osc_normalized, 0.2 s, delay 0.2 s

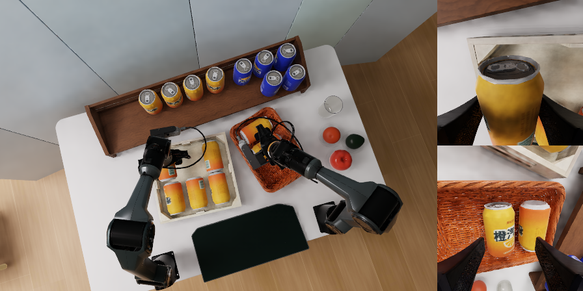R 289 -158 124, 22 0 -98, 94 25 21, 72. L 334 199 92, -13 13 -98, -7 -99 -12, 66. Camera 187 45 1152, 14 -4 -99, -28 -96 0

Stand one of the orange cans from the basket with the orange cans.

[-0.002, -0.001, 0.005, 0.000, 0.000, 0.000, -0.42, 0.000, 0.000, 0.000, 0.000, 0.000, 0.000, 0.51]
